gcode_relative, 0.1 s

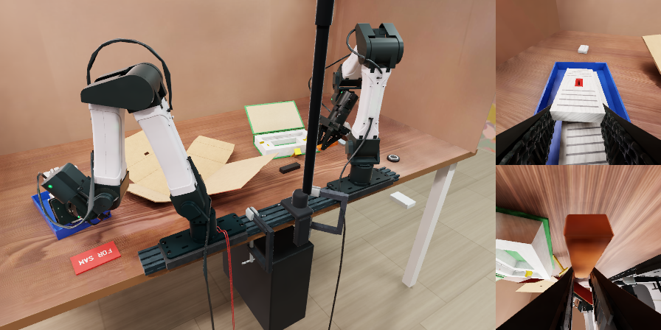R 195 -261 56, -1 53 -85, -100 -5 -2, 19. L 263 515 42, 87 25 -42, 27 -96 -1, 55. Camera -592 453 565, 76 -42 -49, -48 -88 0

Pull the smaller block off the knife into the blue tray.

T1 G91 G1 X0.0 Y0.0 Z0.0 A0.0 B0.0 C0.0 S0.0
T2 G91 G1 X0.1 Y-0.1 Z0.3 A0.0 B0.0 C0.0 S13.1
